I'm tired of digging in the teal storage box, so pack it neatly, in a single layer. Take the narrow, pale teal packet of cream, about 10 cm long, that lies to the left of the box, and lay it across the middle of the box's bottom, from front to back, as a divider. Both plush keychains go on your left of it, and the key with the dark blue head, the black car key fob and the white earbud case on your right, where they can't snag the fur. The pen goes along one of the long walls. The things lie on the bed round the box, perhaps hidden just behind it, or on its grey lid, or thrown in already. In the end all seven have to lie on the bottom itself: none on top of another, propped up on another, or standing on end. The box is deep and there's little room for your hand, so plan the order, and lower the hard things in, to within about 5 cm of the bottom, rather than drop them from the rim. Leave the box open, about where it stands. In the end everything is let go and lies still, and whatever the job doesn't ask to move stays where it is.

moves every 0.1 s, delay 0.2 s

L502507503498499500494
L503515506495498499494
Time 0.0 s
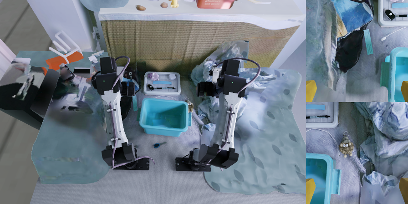C560 R569669369501587549600500497094 L461668371500587549600501498094

L505528512491496499487
L507538518488494498489
L504531515491494499495
L504531514491493499486
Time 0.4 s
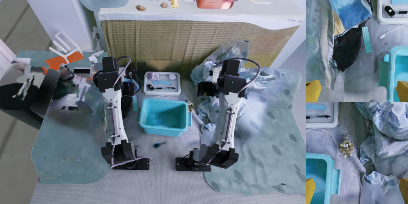C560 R569669369501587549600500497094 L463675373501591542600499499079

L505532514491493499486
L506536516489493499493
L506542517489493499490
L506542517490493500490
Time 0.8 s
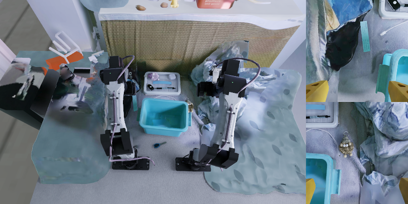C560 R569669369501587549600500497094 L464683377501594534600498503066

L506540514491494500495
L506541514493495500500
L506542514494495500500
L506541512494496500500
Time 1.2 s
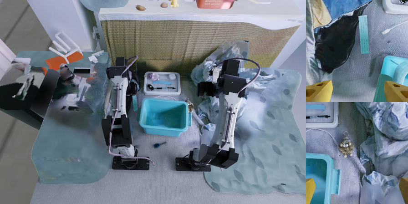C560 R569669369501587549600500497094 L467697383501597523600497508057

L506543511494496501492
L506543511495496501492
L506540510495496501500
L503529506495497501500
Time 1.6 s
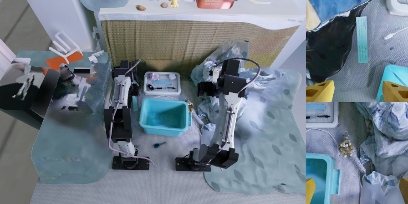C560 R569669369501587549600500497094 L469710388502598519599496510050

L503525505496497501500
L503522506498498501500
L503523505497498501500
L503522503496498501500
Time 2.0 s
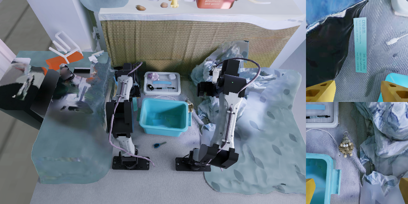C560 R569669369501587549600500497094 L470717391502599517599496512050

L502520503497498501500
L502517502
L502516501
L502516501498498501500
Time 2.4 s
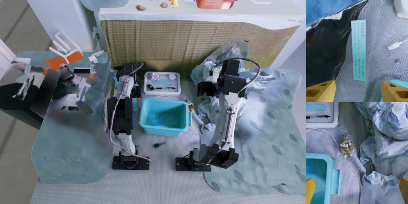C560 R569669369501587549600500497094 L470722392502599515599496513050

L502516502497498501500
L502515501497498501500
L502512501
L502508501
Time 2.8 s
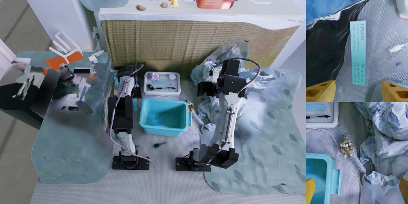C560 R569669369501587549600500497094 L470725393502599513599496513050

L501506501
L501506500
L501506500
L500506500
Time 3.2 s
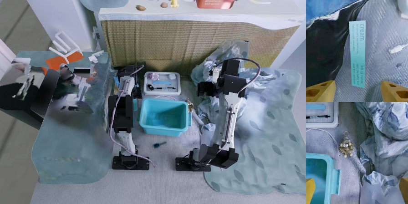C560 R569669369501587549600500497094 L471726393502599513599496514050

L499505499
L499503499
hold
hold
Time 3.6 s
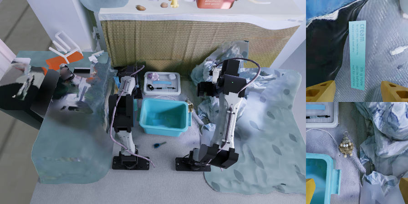C560 R569669369501587549600500497094 L471727393501599512599497515050

hold
L500506501
L500511502
L500520501
L500525500
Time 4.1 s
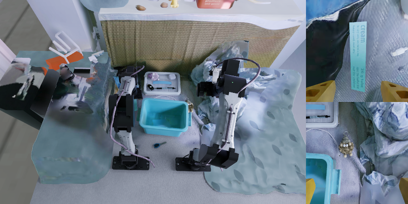C560 R569669369501587549600500497094 L471728393501599513599497515050

L500519499
L500517498
L500515500
L500515500
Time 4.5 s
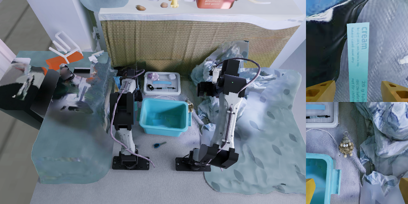C560 R569669369501587549600500497094 L471736394501599512599498515050

L500514499
L500510499
L500508499
L500508499
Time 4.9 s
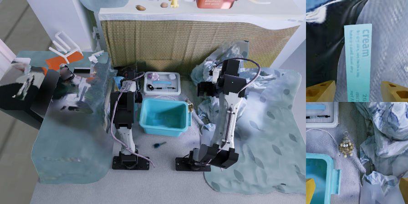C560 R569669369501587549600500497094 L471740394501599512599498515050

L500508500
L500509499
L500508499
L500505499
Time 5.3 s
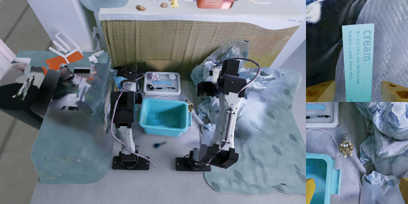C560 R569669369501587549600500497094 L471743394501599512599498515050

L500502500
hold
hold
hold
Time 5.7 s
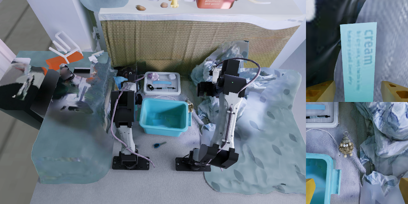C560 R569669369501587549600500497094 L471744394501599512599498515050

L500500500500501500495
L500500500500501500495
L500500501500501500492
L500500501500501500492
L500499501500501500492
L500499501501501500492
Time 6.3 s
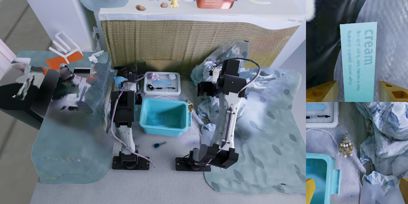C560 R569669369501587549600500497094 L471745394501599512599498515041

L500499501501500500492
L500499501501500500492
L500499500500500500492
L500499500500500500492
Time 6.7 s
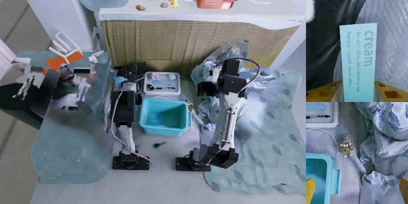C560 R569669369501587549600500497094 L471745394501599512599498515028

L500499500500500500492
L500499500500500500492
L500499500500500500492
L500499500500500500492
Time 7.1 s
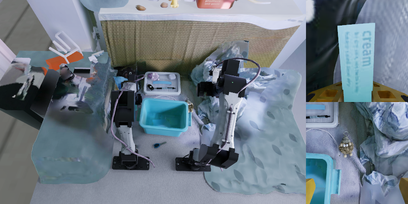C560 R569669369501587549600500497094 L471745394501599512599498515020

L500499500500500500495
L500499500500500500506
hold
hold
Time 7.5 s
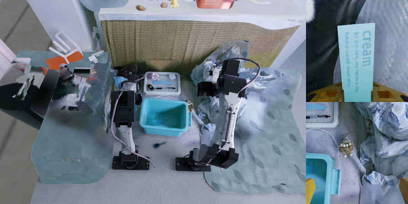C560 R569669369501587549600500497094 L471745394501599512599498515020

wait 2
L500491501
L500483503
L500469505
L500457510504500499500
L500446512506500499500
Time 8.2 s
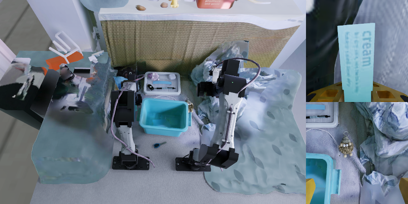C560 R569669369501587549600500497094 L471743391501600507599498515020

L500438512508501499500
L500430511509500499500
L500426509508500499500
L503424506508500499500
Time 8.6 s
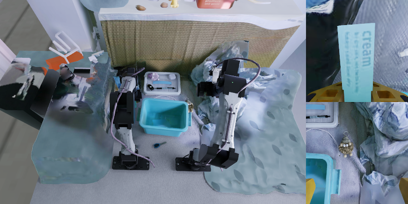C560 R569669369501587549600500497094 L471728392501600506599499514020

L505425504508500499500
L515440495508502499500
L524456488508503499500
L528467481506504500500
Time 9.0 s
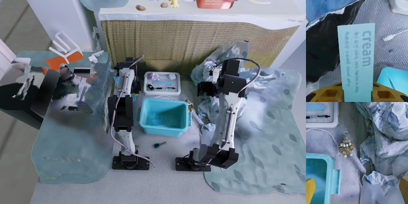C560 R569669369501587549600500497094 L472707391501600508599498513020

L529477478505502500500
L529485475505501500500
L529493471503500500500
L529496470503500500500
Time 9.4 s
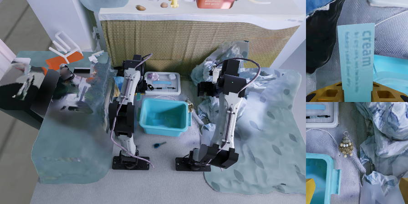C560 R569669369501587549600500497094 L482701386502599511600498506020

L529496472503500500500
L528495473503500499500
L529496474504499499500
L529499473504499499500
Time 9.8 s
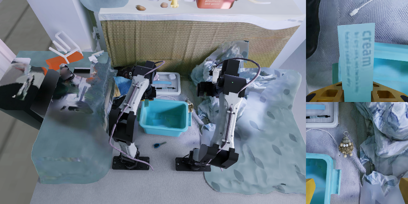C560 R569669369501587549600500497094 L494700374502599511600498498020

L529500473503499499500
L526507475503499499500
L524513478503499499500
L521517479503499500500
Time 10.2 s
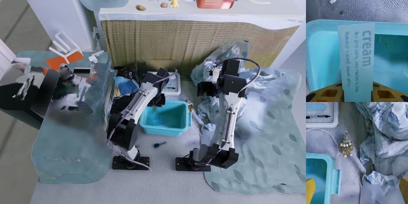C560 R569669369501587549600500497094 L506701365503599512600498492020

L513511486503498500500
L507511491503497500500
L504511495503497499500
L504513494503498499500
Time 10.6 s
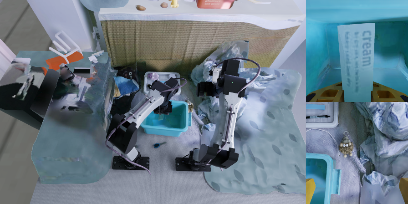C560 R569669369501587549600500497094 L512707360502599513599499489020

L503511494502499499500
L503508495
L502505497
L502505498503499499500
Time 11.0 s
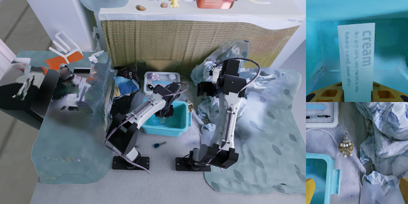C560 R569669369501587549600500497094 L514712358502599513599499488020

L502505498503499499500
L502505497
L501504497
L500501499502498499500
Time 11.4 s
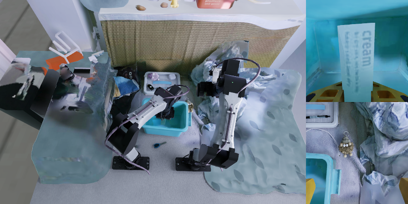C560 R569669369501587549600500497094 L515715357502599514599499487020

L499498500502498499500
L499497501503498499500
L500497501503498499500
L499497501502498499500
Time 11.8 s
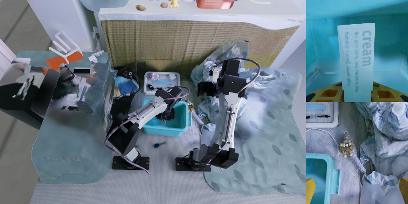C560 R569669369501587549600500497094 L515716356502599513599500487020

L499498501
hold
hold
hold
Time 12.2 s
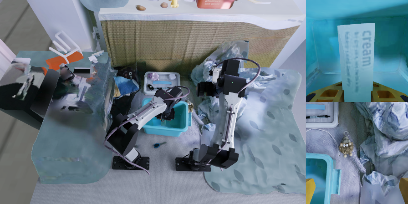C560 R569669369501587549600500497094 L516716357503599515599499488020

hold
L500508499
L499516498
L498529496
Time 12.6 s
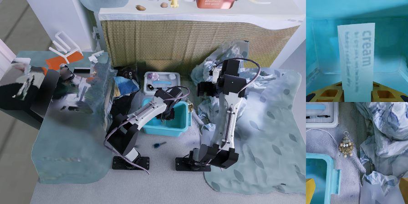C560 R569669369501587549600500497094 L516716357503599516599499488020

L499537494
L498527494
L498526494
L501527497
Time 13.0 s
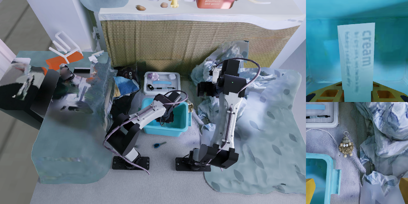C560 R569669369501587549600500497094 L515725356504598517599498489020

L500530496
L498524495497500503500
L498521496497500503500
L500520497498501502500
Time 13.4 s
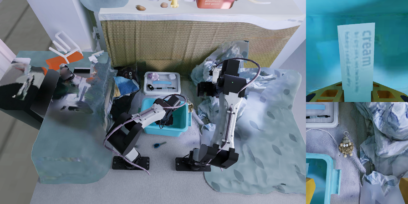C560 R569669369501587549600500497094 L515732356505598518599497489020

L500520497497501503500
L498520496497501503500
L499517497497501503500
L499516497497501503500
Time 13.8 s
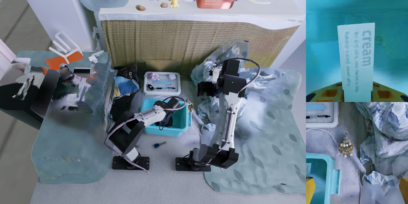C560 R569669369501587549600500497094 L516736356505598518599497489020

L499516497497501503500
L499517496498501502500
L498514496497501502500
L498511496497501503500
